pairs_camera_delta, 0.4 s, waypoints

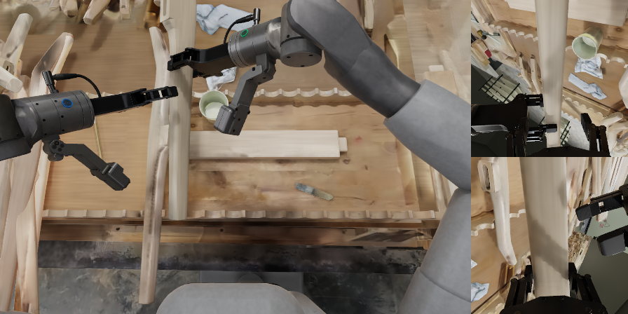R -100 -170 608, -77 2 64, -64 -6 -76, 46. L -140 -111 570, 62 -30 73, -76 4 65, 72. Camera 824, -5 -28 -96

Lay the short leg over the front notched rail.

R: position x=+0 y=+0 z=-1 rotation rx=+0.3 ry=-0.4 rz=+0.1 grip=-45 | L: position x=-13 y=+5 z=-19 rotation rx=+1.0 ry=+0.2 rz=-0.4 grip=+1
